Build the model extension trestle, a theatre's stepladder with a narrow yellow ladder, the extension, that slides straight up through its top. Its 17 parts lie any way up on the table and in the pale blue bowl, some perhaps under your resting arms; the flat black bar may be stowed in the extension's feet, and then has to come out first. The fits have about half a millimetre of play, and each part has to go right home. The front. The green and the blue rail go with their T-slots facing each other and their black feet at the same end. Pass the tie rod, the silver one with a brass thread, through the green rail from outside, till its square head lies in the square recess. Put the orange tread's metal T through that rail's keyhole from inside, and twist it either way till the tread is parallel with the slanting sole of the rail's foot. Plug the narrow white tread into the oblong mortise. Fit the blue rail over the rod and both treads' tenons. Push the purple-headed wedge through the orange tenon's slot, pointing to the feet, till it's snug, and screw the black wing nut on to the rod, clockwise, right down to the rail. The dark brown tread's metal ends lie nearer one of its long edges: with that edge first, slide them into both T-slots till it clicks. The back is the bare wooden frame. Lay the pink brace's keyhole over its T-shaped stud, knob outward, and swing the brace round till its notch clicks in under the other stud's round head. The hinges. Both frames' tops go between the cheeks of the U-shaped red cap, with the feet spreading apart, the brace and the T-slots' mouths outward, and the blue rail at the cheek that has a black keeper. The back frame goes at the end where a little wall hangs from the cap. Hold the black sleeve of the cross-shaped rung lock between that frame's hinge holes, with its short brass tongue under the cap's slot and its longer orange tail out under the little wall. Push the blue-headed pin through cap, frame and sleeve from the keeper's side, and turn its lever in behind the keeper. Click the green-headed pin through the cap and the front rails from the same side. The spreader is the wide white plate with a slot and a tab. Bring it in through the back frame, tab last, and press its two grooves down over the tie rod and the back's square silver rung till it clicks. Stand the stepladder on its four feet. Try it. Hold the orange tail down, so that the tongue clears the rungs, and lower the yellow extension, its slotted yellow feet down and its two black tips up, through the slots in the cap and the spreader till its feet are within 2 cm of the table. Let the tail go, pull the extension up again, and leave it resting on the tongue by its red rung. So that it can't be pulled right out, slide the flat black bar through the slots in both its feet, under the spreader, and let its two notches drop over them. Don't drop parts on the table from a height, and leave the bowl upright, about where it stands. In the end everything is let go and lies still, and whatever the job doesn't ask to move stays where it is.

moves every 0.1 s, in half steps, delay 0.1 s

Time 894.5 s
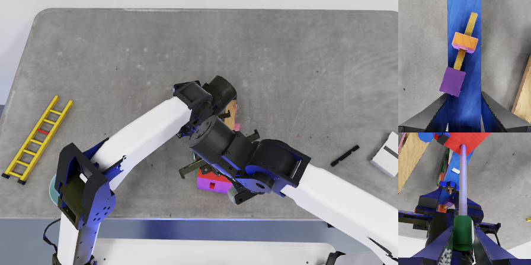C566 R502648310474583549411499454016 L496683336493595530598501519026

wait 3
L504500499
L506500498499504498490
L508500500
L508500500499506498490
L510500499498504501490
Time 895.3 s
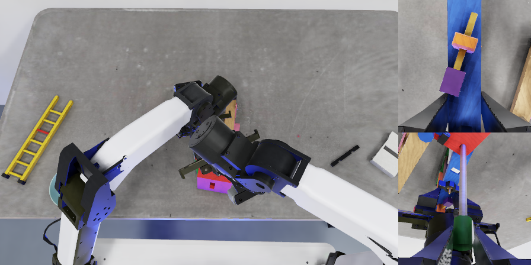C566 R502648310474583549411499454016 L497683336494595530599501516026

L510502499499506502490
L510500499
L508500500499504498490
L508500500499504496490
